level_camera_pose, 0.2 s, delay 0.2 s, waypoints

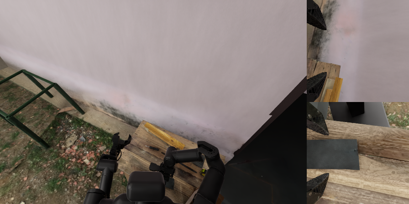R 109 1216 320, -1 100 -2, 32 2 95, 88. L -236 1078 669, 16 28 95, 98 1 -17, 95. Camera 1232, 1 71 70, 100 -2 0
R527804330499600498532502595088 L441769417516528595598501483095

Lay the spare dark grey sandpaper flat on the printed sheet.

R527807330499600497532503595088
